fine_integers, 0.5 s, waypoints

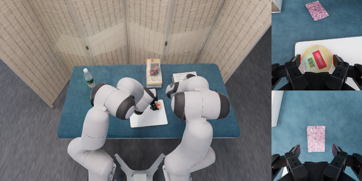R 469 -314 71, 0 0 -100, -89 -46 0, 72. L 462 -133 34, 2 -57 -82, -100 -3 0, 70. Camera -151 2 1240, 52 3 -85, 3 -100 -1
46930,-31379,7066,-26843,16289,72,7171,46237,-13319,3418,19062,-18438,6033,7035

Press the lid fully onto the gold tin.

46915,-31379,7093,-26856,16293,68,7167,46312,-13352,3612,19104,-18438,5902,8500
